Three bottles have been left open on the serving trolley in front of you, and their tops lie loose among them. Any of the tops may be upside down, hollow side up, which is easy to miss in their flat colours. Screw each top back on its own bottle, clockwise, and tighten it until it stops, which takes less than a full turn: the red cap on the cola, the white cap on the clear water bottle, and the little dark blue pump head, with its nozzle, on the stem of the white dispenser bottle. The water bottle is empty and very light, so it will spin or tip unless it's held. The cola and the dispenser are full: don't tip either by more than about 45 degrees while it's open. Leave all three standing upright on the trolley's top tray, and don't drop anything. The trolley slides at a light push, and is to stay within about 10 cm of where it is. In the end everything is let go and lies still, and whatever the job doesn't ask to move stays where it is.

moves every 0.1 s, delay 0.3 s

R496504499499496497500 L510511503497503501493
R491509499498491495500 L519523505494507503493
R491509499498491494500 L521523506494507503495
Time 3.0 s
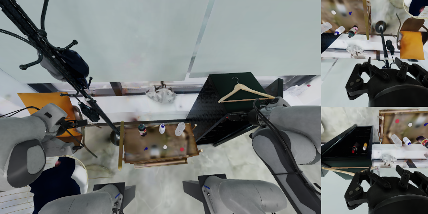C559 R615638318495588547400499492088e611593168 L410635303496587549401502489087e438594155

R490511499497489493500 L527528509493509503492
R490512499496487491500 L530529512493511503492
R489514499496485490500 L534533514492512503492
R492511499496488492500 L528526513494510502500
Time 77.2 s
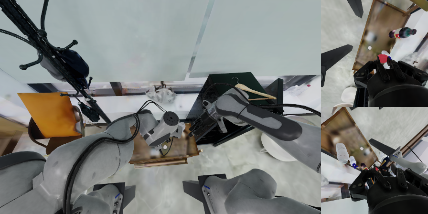C559 R556669303443574466469441425059e625567222 L517696308495599510456489589030e448568232

R472507506487520514500 L478472491491525498490
R471509506486520515500 L480474492491523497490
R473511507485520516500 L488481490493517498490
R475511509485519516500 L496488489494511499490
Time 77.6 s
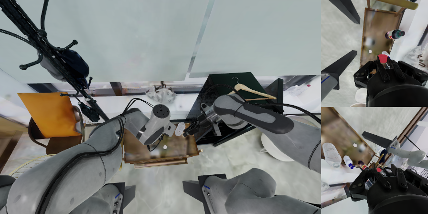C559 R548671302430563468465430438059e623567226 L508688309497600506475493597030e445566222

R478512511486518517500 L503493488495508499490
R480512512486518518500 L506496488496506499490
R482511512486516519500 L506497488496505499490
R484511514486516520500 L506497489496504499490
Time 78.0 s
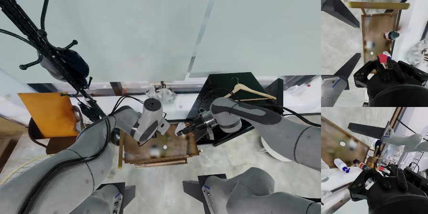C559 R539673303416547473466416458059e620566232 L502683310499600503487497599030e443566218

R485511515486514520500 L505496491497503500490
R486512516486514520500 L504496495498502500490
R482513517486512520500 L503497498
R480514517487511518500 L503498500
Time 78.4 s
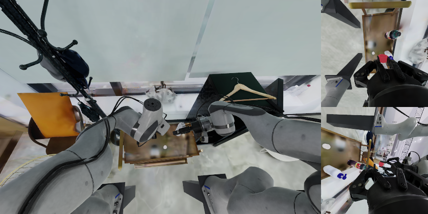C559 R532676304406527481477405479059e613567242 L503683308500600501490499600030e443566217

R484512516491508514500 L502499502
R484510515496505508500 L502500502
R485505513500503505500 L502500502
R485499512502502503500 L501501501
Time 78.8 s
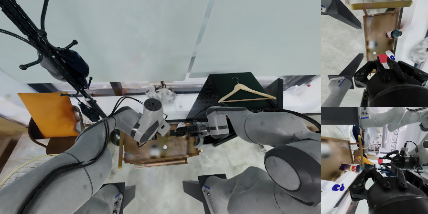C559 R527678305401506489494400498059e600569254 L503682306500600500492500600030e443566216

R486496511503502503500 L501502501
R488495510503503503500 L501502501
R490496510503503502500 L501502501
R490497509502503502500 L501502501
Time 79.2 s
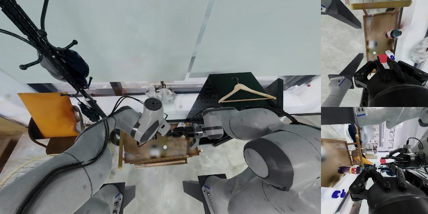C559 R522681306401502490498400502059e593573260 L504681307500600500492500600030e443566216

R490498509502503501500 L501502501
R493499509502503501500
R496500510502503501500
R498500510502503500500
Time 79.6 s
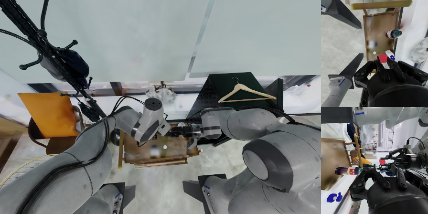C559 R519681306401501490499400502059e592573260 L504682307500600500492500600030e443566216

R499500511502503500500
R499500511502503500500
R499500511502503500500
R500500509502502500500
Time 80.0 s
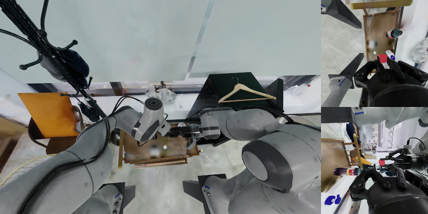C559 R518681305401500490499400502059e591573260 L504682307500600499492501600030e443566217

R500501505
R501502503
R501502501
hold
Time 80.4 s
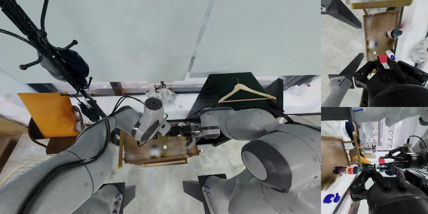C559 R517680308400500492500400501059e591573260 L504682307500600499492501600030e443566217

hold
hold
hold
hold
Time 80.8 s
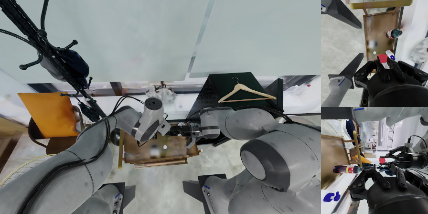C559 R517681308400500492500400500059e591573260 L504682307500600499492501600030e443566217

R489497499
R479496498
R472496496
R472495495
R479496495
R483496497
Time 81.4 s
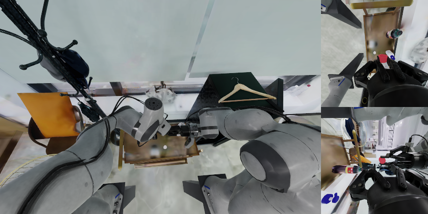C559 R514681308400500493500400500059e590573260 L504682307500600499492501600030e443566217

R486496498
R487497499
R487497498
R488498498
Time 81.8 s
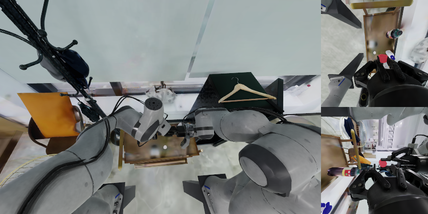C559 R508680307400500492500400499059e588573259 L504682307500600499492501600030e443566217

R488498498
R488498498
R490499499
R493499499
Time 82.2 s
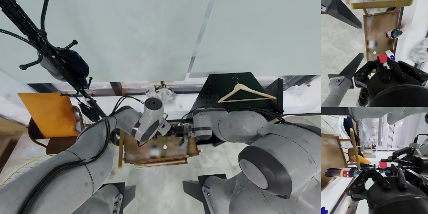C559 R505680307400500493500400499059e587573259 L504682307500600499492501600030e443566217

R495499499
R497499499
R497500499
R497499499
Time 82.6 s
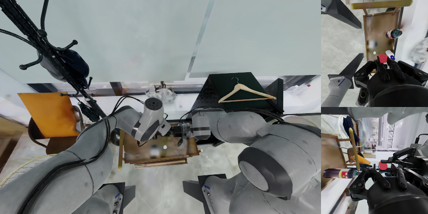C559 R503679307400500492500400499059e587573258 L504682307500600499492501600030e443566217

R497499499
hold
hold
R501499501
R502499502
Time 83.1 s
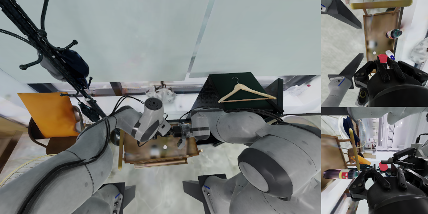C559 R502680306400500492500400500059e587573258 L504682307500600499492501600030e443566217

R502499501
hold
hold
hold
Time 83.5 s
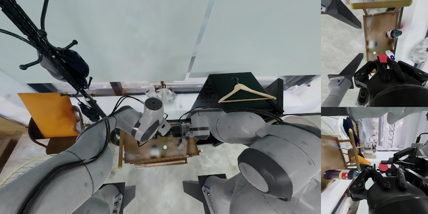C559 R502680306400501492499400500059e586573258 L504682307500600500492500600030e443566217

hold
R501499499500500501460
R501499499500500501460
R501499499500500501460
R501499499500500501460
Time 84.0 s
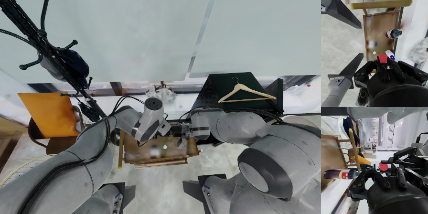C559 R502680306400501492499400500057e586573258 L504682307500600500492500600030e443566217

R501499499500500501465
R501500499500500500469
R501500500500500500469
R501500499500500500469
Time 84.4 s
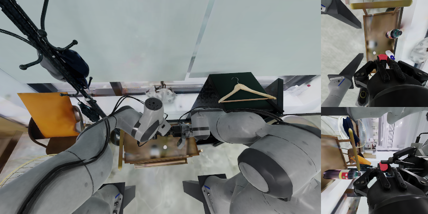C559 R502679306400500492500400500031e586573258 L504682307500600500492500600030e443566217

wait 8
L500500500500500500518
L499500500500500500518
L499500500500500500518
L499500500500500500511
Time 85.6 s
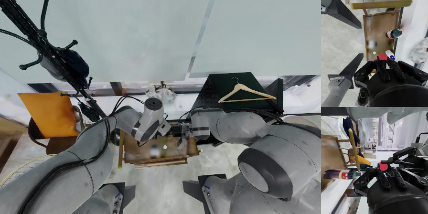C559 R502679306400500492500400500031e586573258 L504682307500600500492500600030e443566217

R500498502
R499498502
R499498502
R499498502
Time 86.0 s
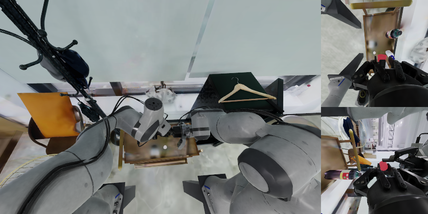C559 R502680306400501492499400501031e586573258 L504682307500600500492500600048e443566217

R499498502
hold
hold
hold
hold
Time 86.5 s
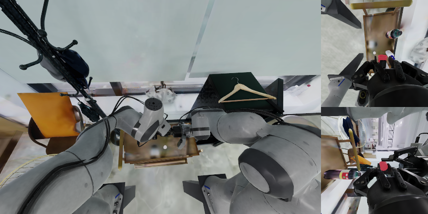C559 R502679306400500492500400501031e587573258 L504682307500600500492500600048e443566217

hold
hold
hold
R500502499
R500502499
R500502499
R500502499
R500502499
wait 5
R515502501501500499490 L500486500500501501500
R530502502502500498490 L501473500501502501500
R532501504502501498490 L501470500501503501500
R538501506507501493490 L500481497502509506520
R540500506512500488490 L499496496504515511520
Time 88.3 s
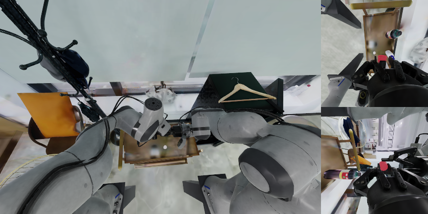C559 R503680306400501491499400500031e587573258 L504681307500600500492500600048e443566216

R543499505516498483490 L500510494505519514530
R544495506518497482490 L502519493505521516521
R542492506519497481490 L502525494505521517517
R540492505519496481490 L502528497505521517507
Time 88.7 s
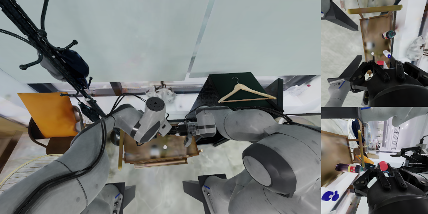C559 R514684309401511490489401493031e592572258 L503676308495600507499493600065e442566213

R537492504519495481490 L502529499505521516506
R534492504518495481490 L501530500504520516500
R530492504516495481490 L499531499505519516500
R526492504515495480490 L498532498506519516500
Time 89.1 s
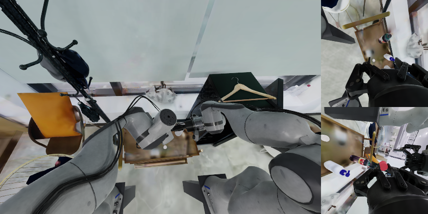C559 R527686313407534489470408474031e603568250 L501681307479596516523489597088e444566214

R522492504514494480490 L496534497507519515500
R519492504514494479490 L495535495507519514500
R518493504513493479490 L495532495507517512500
R517494505512493479490 L496528495506515510500
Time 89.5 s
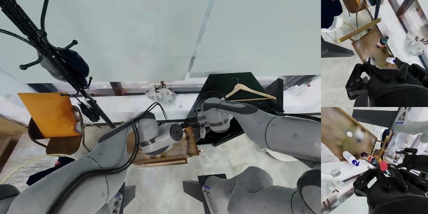C559 R537686317417555490454423455031e611566241 L498689307466590528544489589087e446566219

R517495505512493479490 L500519496504509506500
R517496506511492479490 L503512498501505503500
R516496507511491479490 L506506500
R515497508510491479490 L507503501
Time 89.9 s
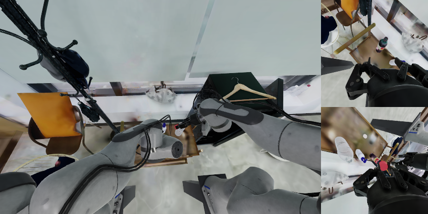C559 R543685319434574492444443440031e615566235 L495697305460582541561490579087e448567223

R513497509509490479490 L507502501
R512498509508490478490 L507502501
R511499510507489478490 L506502501
R510500510506489479490 L506502501
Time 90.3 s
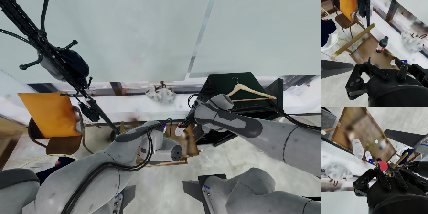C559 R549686322454588495441465427031e615566231 L494699305460581542563491577087e448567224

R507501507503492485490 L505501501
R506503506501494487490 L503501501
R506503505500494487490
R507503505500493485490
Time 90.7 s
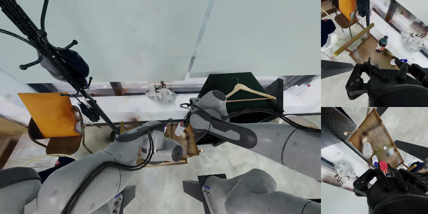C559 R553685324475597499446485417031e613565230 L495699305460581542563491577087e449567225

R504502503499495489490 L498499501
R503502503499495489490 L498499501
R504502504499495488490 L498499501
R503501503498497490490 L498499500
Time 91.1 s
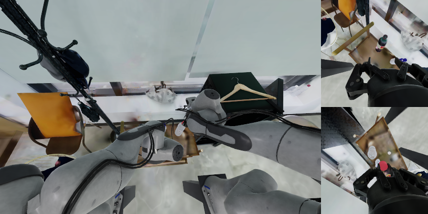C559 R555686326488599501452495413031e610565232 L496700305461582542563491577087e449567226

R500500501498499494490 L498499500
R499499500498501497490 L498499500
hold
hold
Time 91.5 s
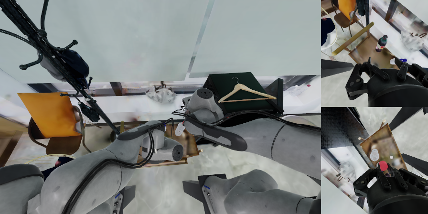C559 R557687327498600501457501410031e608565234 L496700305461582542563491577087e449567226

R498499498
R498499499
R498500499
hold
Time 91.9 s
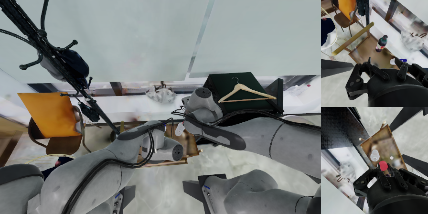C559 R557687328499600501457501410031e607565234 L496700305460582542563491577087e449567226

hold
hold
hold
hold
